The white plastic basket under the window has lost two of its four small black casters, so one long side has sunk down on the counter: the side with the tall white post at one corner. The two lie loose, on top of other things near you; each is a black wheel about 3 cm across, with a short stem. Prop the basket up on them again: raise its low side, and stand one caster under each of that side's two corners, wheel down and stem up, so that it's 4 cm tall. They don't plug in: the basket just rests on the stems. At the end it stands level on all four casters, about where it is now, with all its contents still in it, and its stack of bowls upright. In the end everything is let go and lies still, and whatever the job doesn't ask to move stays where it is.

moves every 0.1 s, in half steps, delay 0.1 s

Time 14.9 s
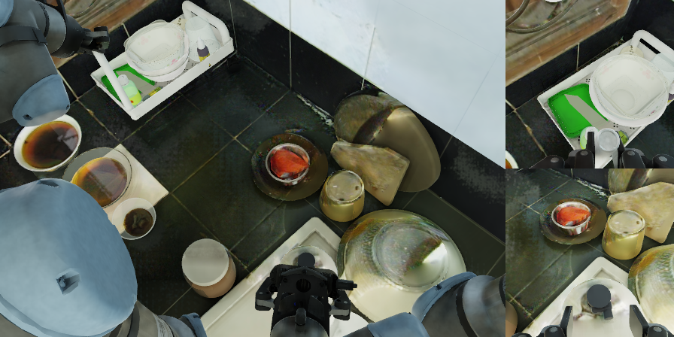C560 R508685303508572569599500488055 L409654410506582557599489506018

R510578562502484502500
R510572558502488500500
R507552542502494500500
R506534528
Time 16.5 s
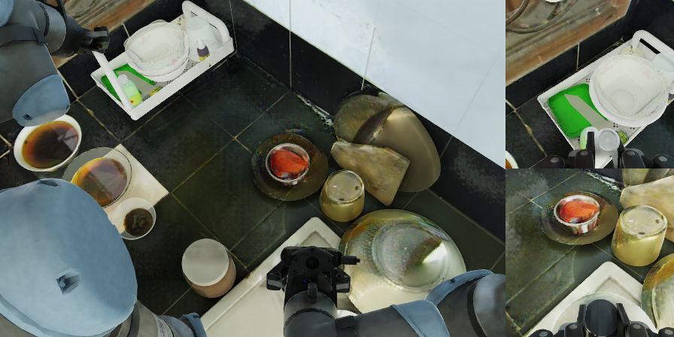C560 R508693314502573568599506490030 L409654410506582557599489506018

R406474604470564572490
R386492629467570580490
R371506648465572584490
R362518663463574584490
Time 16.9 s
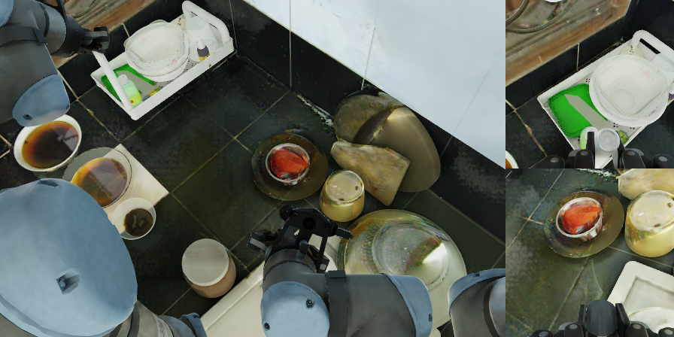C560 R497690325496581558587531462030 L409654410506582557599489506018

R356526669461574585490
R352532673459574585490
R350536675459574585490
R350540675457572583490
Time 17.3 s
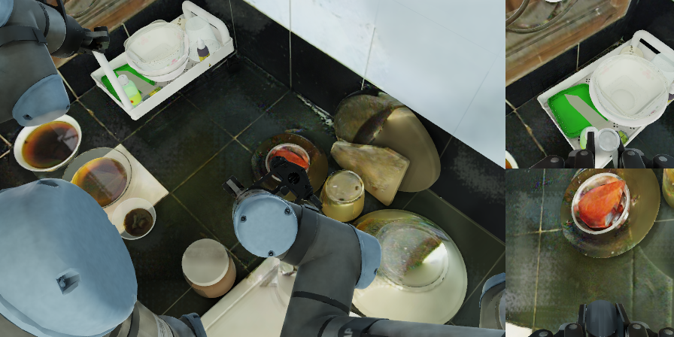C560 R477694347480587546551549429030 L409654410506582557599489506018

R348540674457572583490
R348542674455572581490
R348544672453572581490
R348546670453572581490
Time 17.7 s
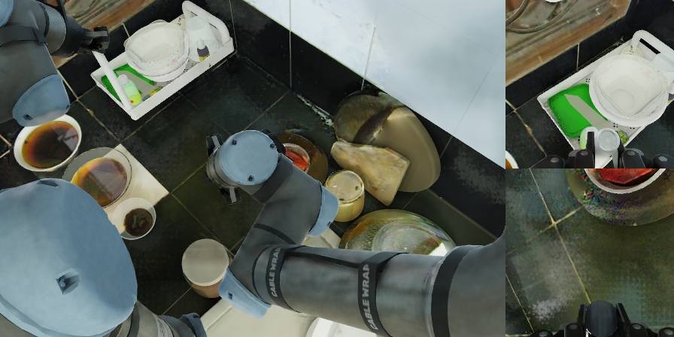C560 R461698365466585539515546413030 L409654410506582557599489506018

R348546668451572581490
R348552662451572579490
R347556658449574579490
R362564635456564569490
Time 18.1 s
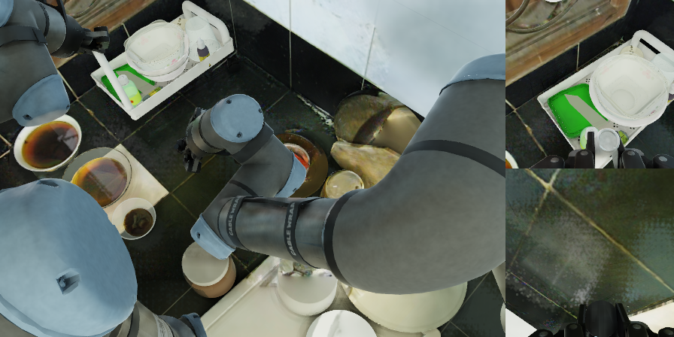C560 R442704385449578536475526407030 L409654410506582557599489506018

R377572614462556560490
R397568588472538542490
R412562567484524527490
R425550553491514515490
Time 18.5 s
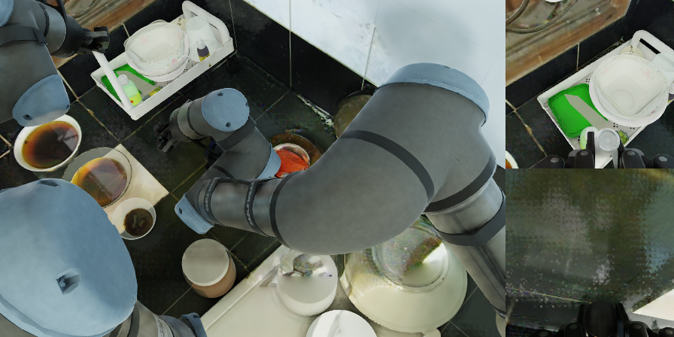C560 R427711398439571537452504413030 L409654410506582557599489506018

R433538544494508508490
R442528536
R448520529
R463514520
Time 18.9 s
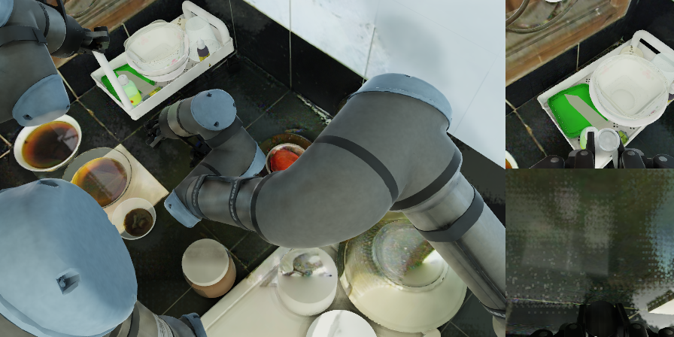C560 R420715404438569537449500414030 L409654410506582557599489506018

R475510514
R486508507
R492506502
R496506500
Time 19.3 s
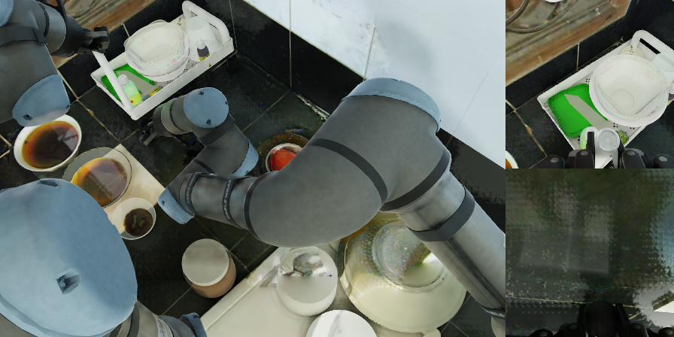C560 R417716405438569537449500414030 L409654410506582557599489506018

R498504500
R498504500
R498504500
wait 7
R500502500
hold
R500506500
R500506500
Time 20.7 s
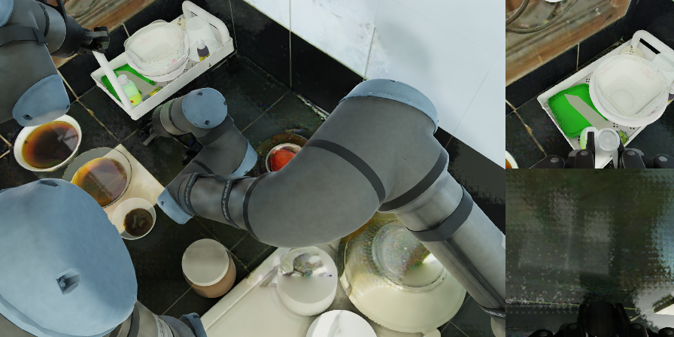C560 R417717405438569537449500414030 L409654410506582557599489506018

R500506500
R500506500
R500506500
R500504500
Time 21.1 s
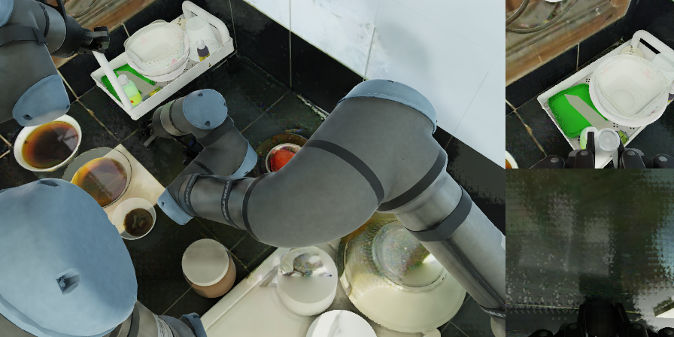C560 R417718405438569537449500414030 L409654410506582557599489506018

R500504500
R500506500
R500506500
R500500500
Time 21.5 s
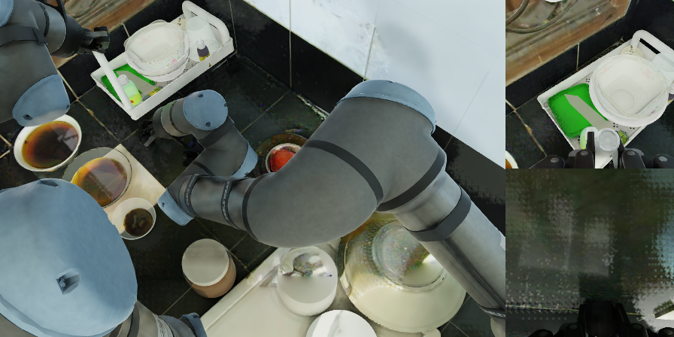C560 R417718405438569537449500414030 L409654410506582557599489506018

hold
R500498500
hold
R500498500500500500516
R500498500500500500516
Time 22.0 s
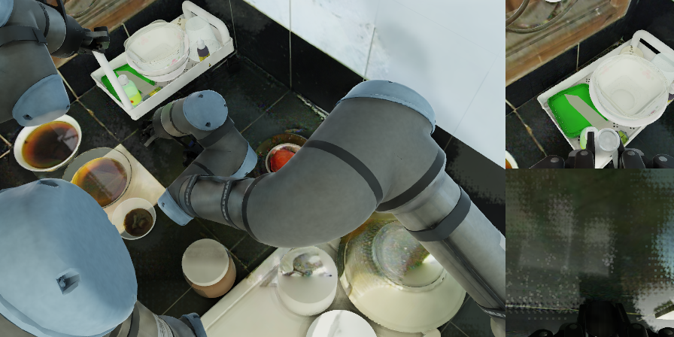C560 R417718405438569537449500414030 L409654410506582557599489506018

R502496500500500500516
R502496500500500500516
R515484491500500500511
R529474482
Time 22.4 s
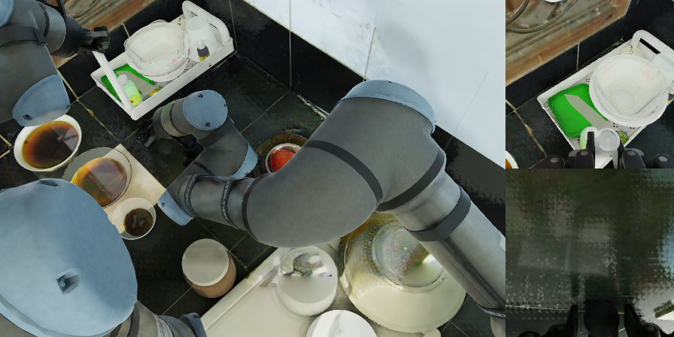C560 R417718405438569537449500414045 L409654410506582557599489506018

R548446471500500500510
R564420464500500502510
R570398462500500502510 L504502496
R572384462500500502509 L507504492502500502490
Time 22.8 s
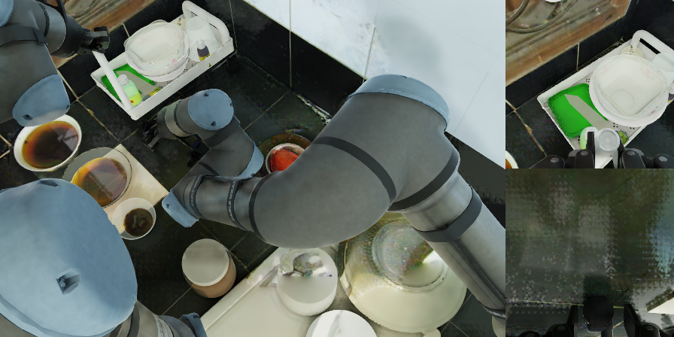C560 R422712401438570537448499414054 L409654410506582557599489506018

R560394466 L517510481506498506490
R548408473 L524516472512498507490
R533436482 L530520466515498511490
R521458491 L534524464517498513490
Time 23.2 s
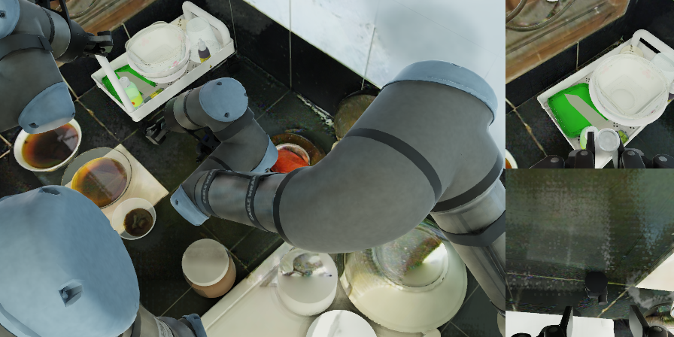C560 R429700397438569537448499414055 L411655408504581559599491506018

R514476495 L530522468515500511490
R508486498 L526518472513500511490
R504492500 L519512481508500507490
R502496500 L511506489506500506490
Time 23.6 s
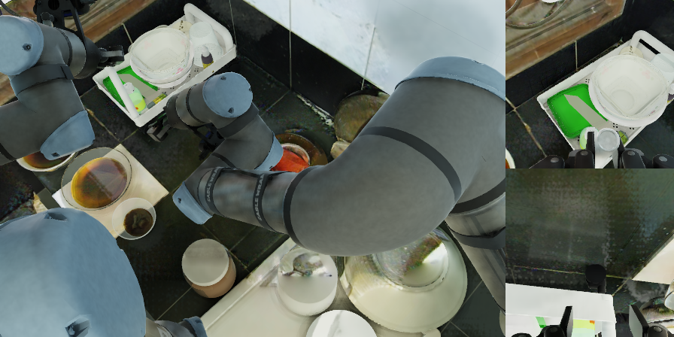C560 R430698397438569537448499414055 L414658404500577564600495506018

L508504494
L504500498
hold
hold
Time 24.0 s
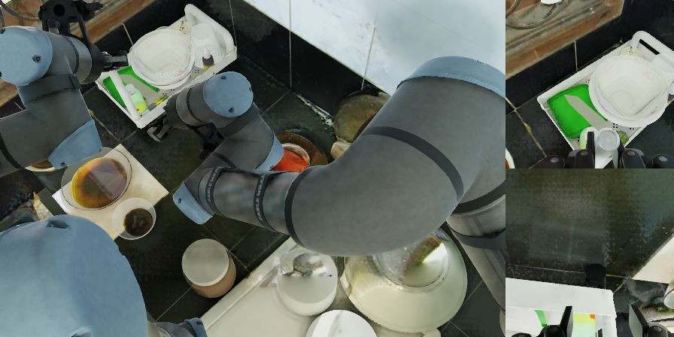C560 R430697397438569537448499414055 L415659403499576565600496506018

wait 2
L502502500
hold
L502504500
L500506500
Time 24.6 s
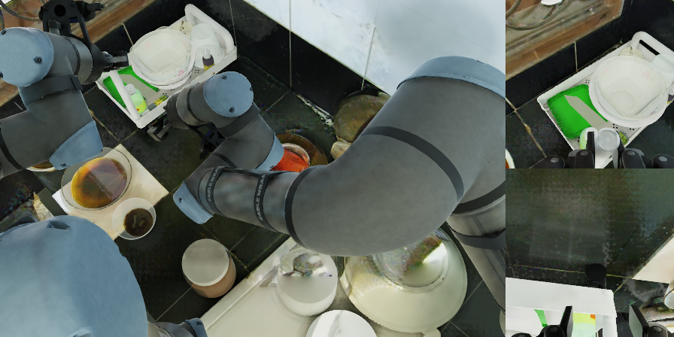C560 R431697397438569537448499414055 L415659403499576565600497506018

L500508500
L500508500
L500510500
L500512500
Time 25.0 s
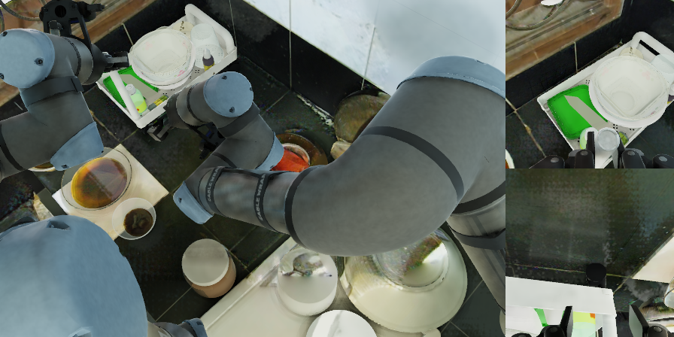C560 R431697397438569537448499414055 L415659403499576565600497506018

L500512500
L500512500
L500512498
L500512498
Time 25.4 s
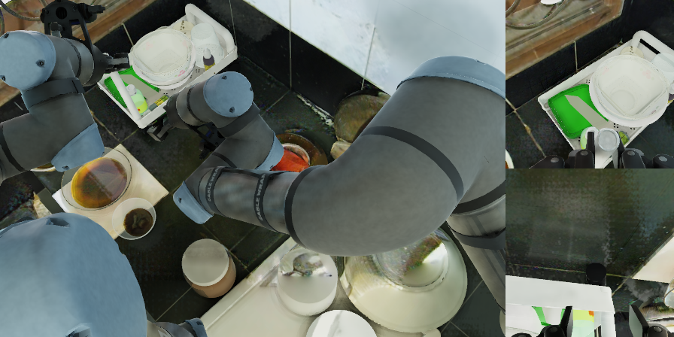C560 R430697397438569537448499414055 L415660403499576565600497506018

L500512498
L500512500
L500512500
L500500500
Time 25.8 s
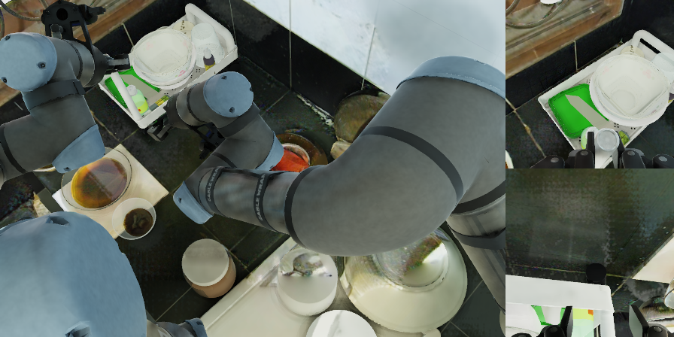C560 R430697397438569537448499414055 L415660403498575566600497506018

L500500500500500500490
hold
hold
L500500500500500500537
L500500500500500500537
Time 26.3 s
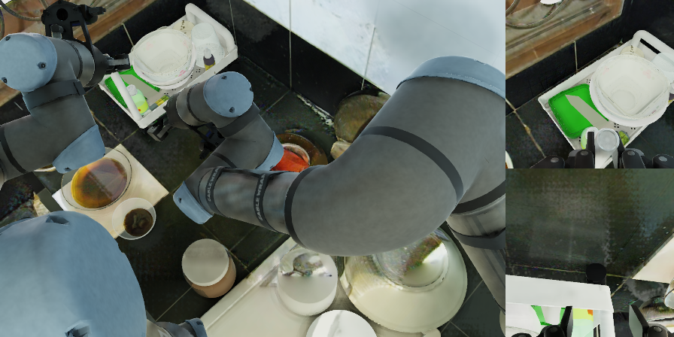C560 R430697397438569537448499414055 L415660403498575566600497506018

L500500500500500500537
L500500500500500500537
L501488486500500500528
L500472472500500500514
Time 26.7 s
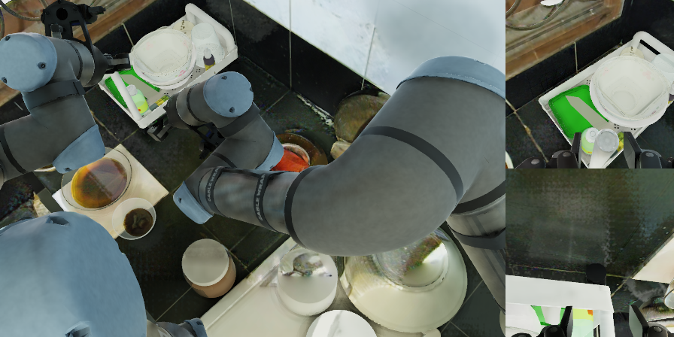C560 R430697397438569537448499414055 L415659403498575566600497506055

L501448450498500500533
L500428432498500500533
L501418424498500500532
L501414420498500500532
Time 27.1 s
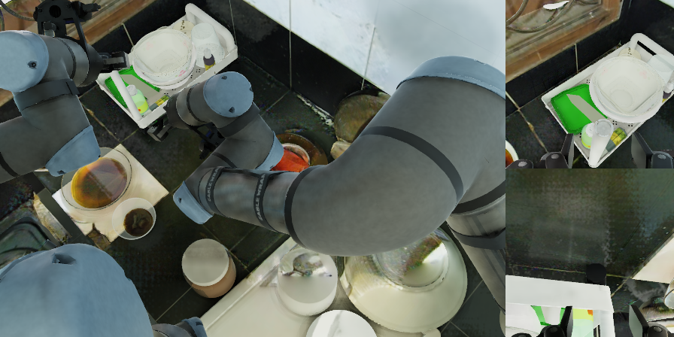C560 R431697397438569537448499414055 L416652397498575566600497506068

L502426430500500500519
L500440442500500500506
L500460460
L499478476
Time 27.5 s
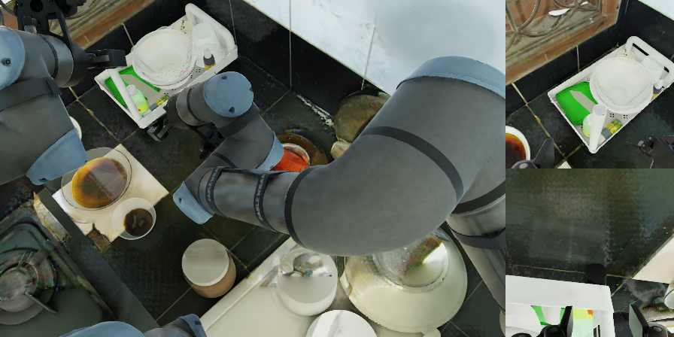C560 R431697397438569537448499414055 L416643389498575566600497506088

L499490486
L500496492
L500500496
hold
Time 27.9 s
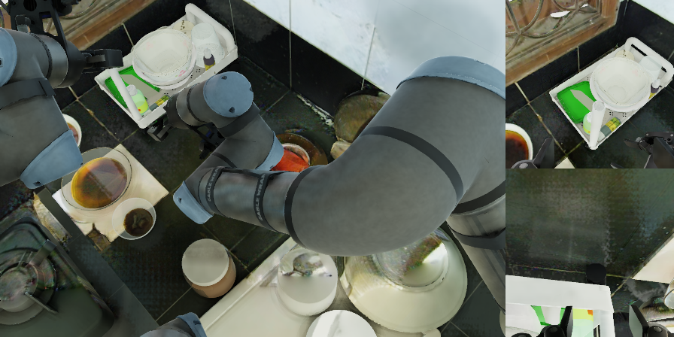C560 R431697397438569537448499414055 L416642388498575566600497506088

hold
hold
hold
hold
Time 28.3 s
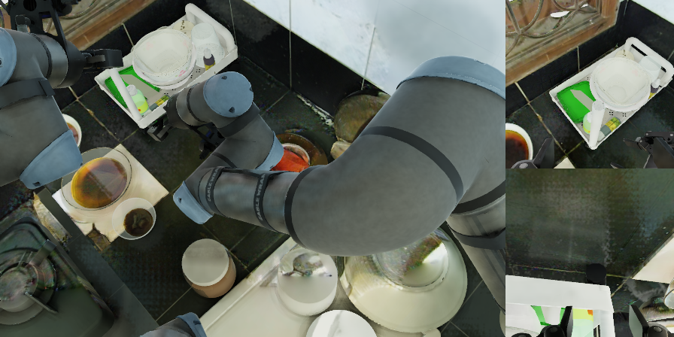C560 R431697397438569537448499414055 L416642388498575566600497506088

hold
hold
hold
hold
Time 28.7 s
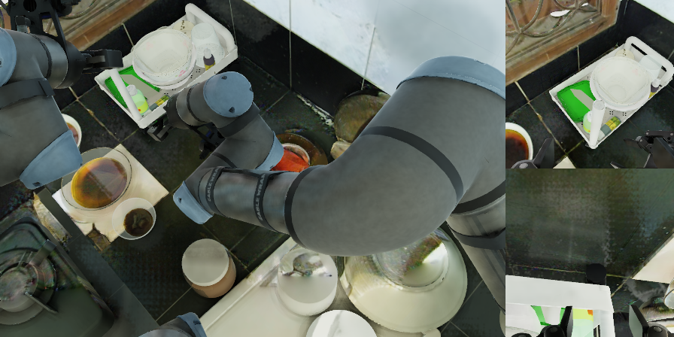C560 R431697397438569537448499414055 L416642388498575566600497506088

hold
hold
hold
hold
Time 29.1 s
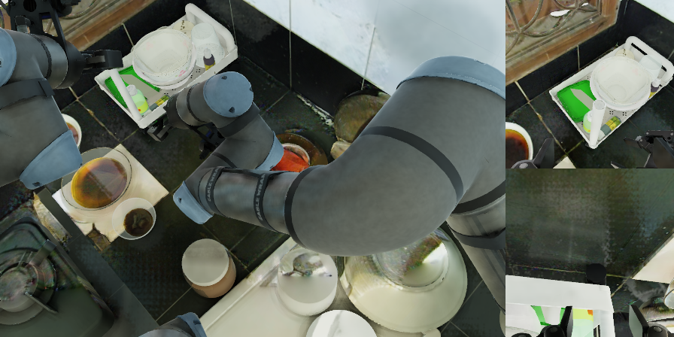C560 R431697397438569537448499414055 L416642388498575566600497506088

done
